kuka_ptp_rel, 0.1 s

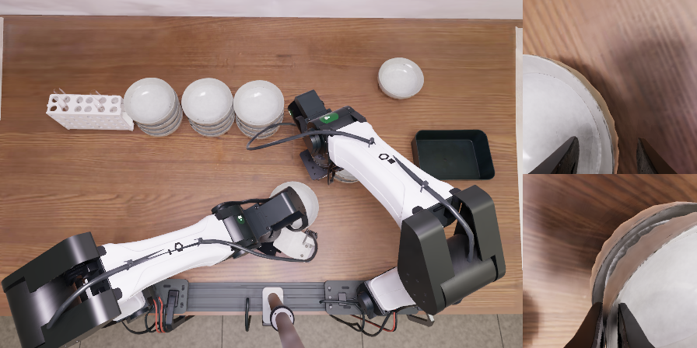R joints 24 99 65 -56 17 1, 292 -167 74, 12 -27 -96, 40 -87 29, 10. L joints -61 92 46 -19 5 54, 149 -60 48, 12 -42 -90, -88 38 -29, 37. Camera 59 -4 785, 28 -1 -96, 1 -100 1

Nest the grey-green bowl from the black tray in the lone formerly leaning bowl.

R: PTP_REL {A1 0.00, A2 0.00, A3 0.00, A4 0.00, A5 0.06, A6 0.00}
R: GRIP(37.7)
L: GRIP(0.0)
